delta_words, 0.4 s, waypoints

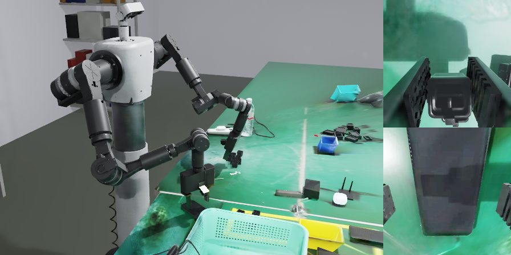R 25 827 1408, 1 100 1, -80 1 -59, 80. L 174 821 1839, -30 95 11, 34 -1 94, 29. Camera 877, 0 34 94, 100 0 0

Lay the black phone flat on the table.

R down 31 near 3 cw 1 L left 20 up 16 away 45 tipaway 0 close 5
